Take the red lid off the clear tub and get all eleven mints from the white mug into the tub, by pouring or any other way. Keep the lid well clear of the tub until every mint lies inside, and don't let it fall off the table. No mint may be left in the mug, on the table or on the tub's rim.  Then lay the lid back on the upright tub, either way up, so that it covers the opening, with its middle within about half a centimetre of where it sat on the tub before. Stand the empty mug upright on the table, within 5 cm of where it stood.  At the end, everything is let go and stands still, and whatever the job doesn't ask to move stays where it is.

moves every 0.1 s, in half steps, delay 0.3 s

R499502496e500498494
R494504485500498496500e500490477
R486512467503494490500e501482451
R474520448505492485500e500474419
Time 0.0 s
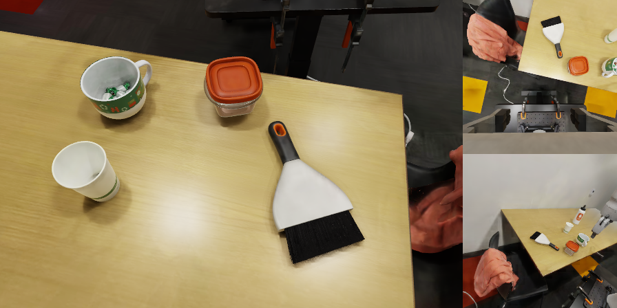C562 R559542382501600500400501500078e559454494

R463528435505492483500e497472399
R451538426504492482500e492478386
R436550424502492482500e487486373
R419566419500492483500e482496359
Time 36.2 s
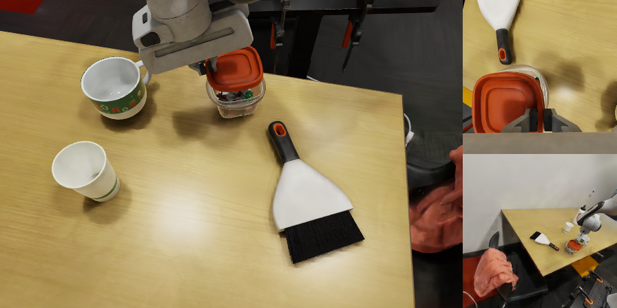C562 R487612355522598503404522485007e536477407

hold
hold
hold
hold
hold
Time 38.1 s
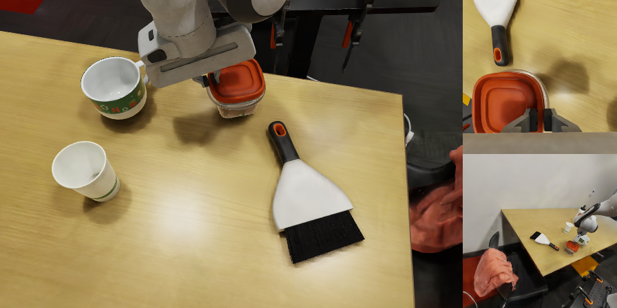C562 R488617351521598504404521481007e536481404

hold
hold
hold
hold
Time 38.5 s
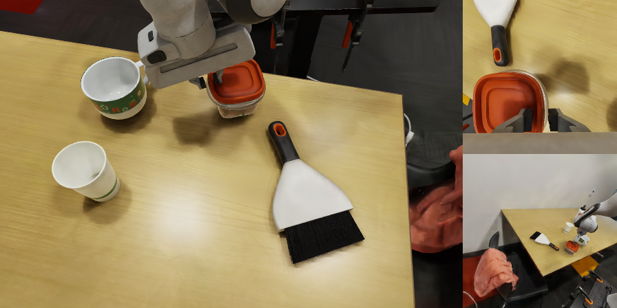C562 R488617351521598504404521481020e536481404

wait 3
R500488500
R500476500
R500454500500500500540
R501442502502500499540
R501430502502500499540
R501424502501500502523
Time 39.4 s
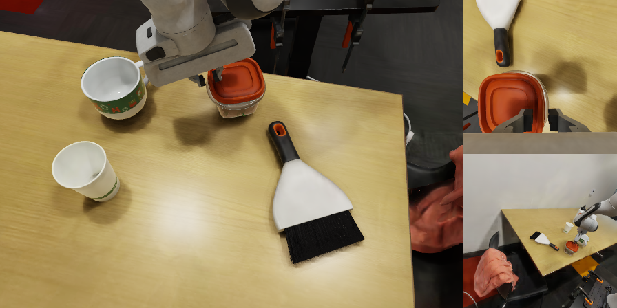C562 R488613351521598503404521480034e537478406

R501434504501500502511
R504446505
R501474502
R498492501
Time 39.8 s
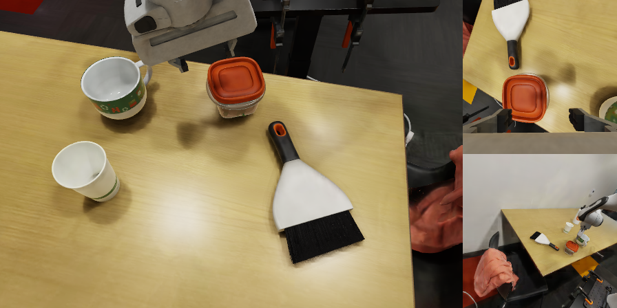C562 R488598351520598503404520480076e540471411

hold
hold
hold
hold
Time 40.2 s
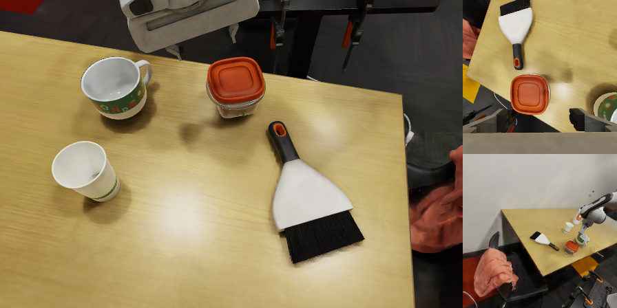C562 R488595351521598504404521480076e541468414

hold
hold
hold
hold
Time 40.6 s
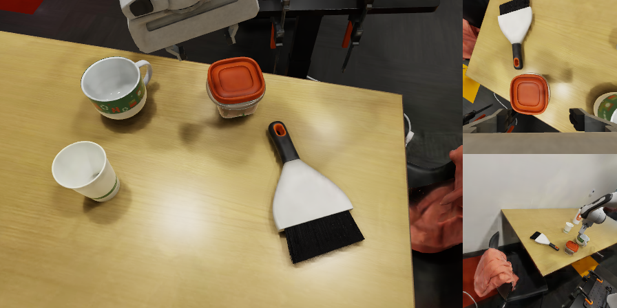C562 R488595351520598504404521480076e541468414

hold
hold
hold
hold
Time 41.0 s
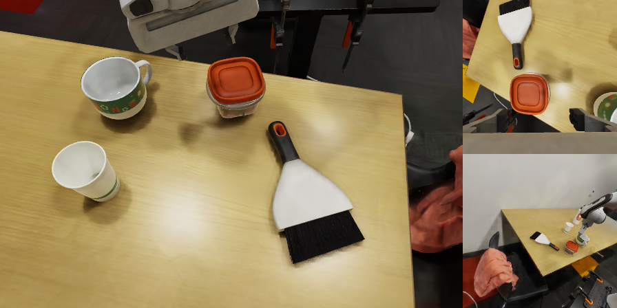C562 R488595351520598504404521480076e541468414

hold
hold
hold
hold
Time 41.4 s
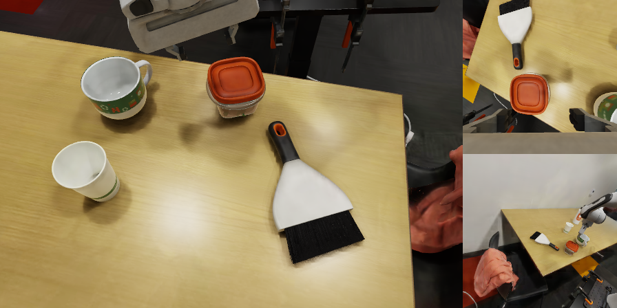C562 R488595351520598504404521480076e541468414

done
